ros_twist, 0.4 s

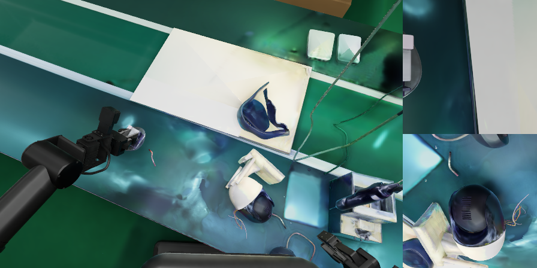R 163 -310 212, 57 37 -73, 57 47 68, 31. L 487 289 118, 60 -30 -74, -44 -90 0, 26. Camera 167 22 892, 40 2 -92, 4 -100 0

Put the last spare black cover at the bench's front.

right_twist: {linear: {x: 0.000, y: 0.000, z: 0.000}, angular: {x: 0.00, y: 0.00, z: 0.00}}
right_gripper: {position: 0.030}
left_twist: {linear: {x: -0.152, y: -0.193, z: 0.075}, angular: {x: 0.00, y: 0.01, z: -0.94}}
left_gripper: {position: 0.000}
